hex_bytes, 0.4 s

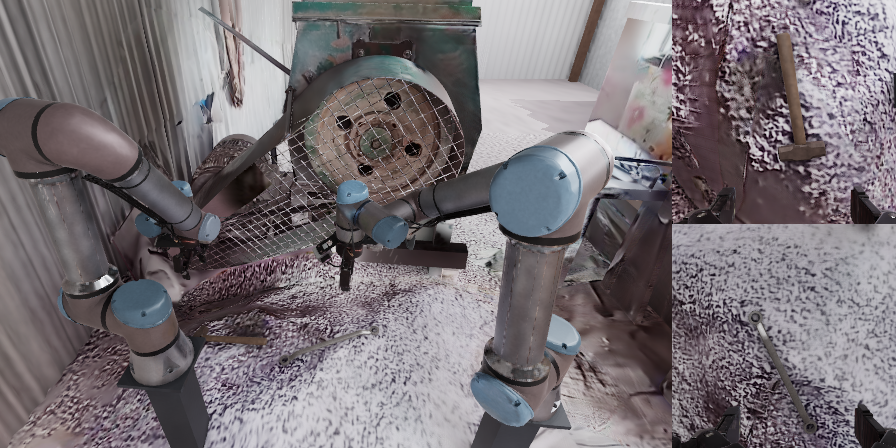R 37 759 851, -2 99 10, -16 9 -98, 87. L -468 859 1000, -2 100 -3, -30 -3 -95, 88. Camera 1368, 0 55 83, 100 -1 0

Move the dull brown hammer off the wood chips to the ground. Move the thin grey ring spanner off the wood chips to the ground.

4F1759C8276189A52600F811884B997B08536F6004
